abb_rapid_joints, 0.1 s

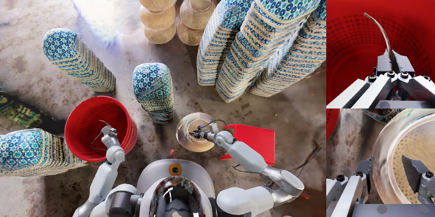R joints -34 28 -32 106 82 -34 2, 378 -118 256, 24 58 -78, 46 -78 -43, 38. L joints 95 -46 -44 -131 -75 21 -61, 380 469 410, 65 46 -60, 58 -82 1, 5. Camera 177 12 1507, 29 7 -95, 4 -100 -6
T_ROB_R: MoveAbsJ [-33.8,27.9,-31.8,106.4,81.8,-34.4,1.8], vmax, fine, tool0;
T_ROB_R: g_MoveTo 38.1;
T_ROB_L: MoveAbsJ [94.7,-46.1,-44.1,-131.5,-74.9,21.1,-61.3], vmax, fine, tool0;
T_ROB_L: g_MoveTo 4.9;

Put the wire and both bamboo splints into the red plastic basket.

T_ROB_R: MoveAbsJ [-31.3,27.9,-34.9,104.9,83.5,-34.8,1.3], vmax, fine, tool0;
T_ROB_R: g_MoveTo 43.2;
T_ROB_L: MoveAbsJ [96.4,-45.1,-45.5,-130.3,-75.5,20.0,-59.6], vmax, fine, tool0;
T_ROB_L: g_MoveTo 0.0;
